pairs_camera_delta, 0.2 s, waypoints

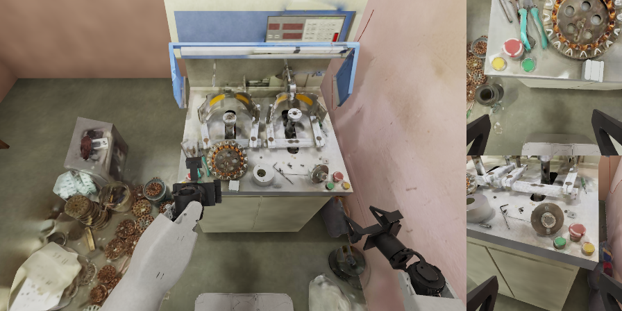R 389 181 709, -28 -55 79, 95 -26 16, 89. L -103 107 722, -1 -2 100, 100 -6 1, 89. Base. Head 0 58. Camera 831, 0 -53 -85

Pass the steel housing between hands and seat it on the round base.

R: position x=+0 y=+0 z=+0 rotation rx=+0.0 ry=+0.0 rz=+0.0 | L: position x=+0 y=+0 z=+0 | base forward=+10 left=+2 turn_left=+0.0
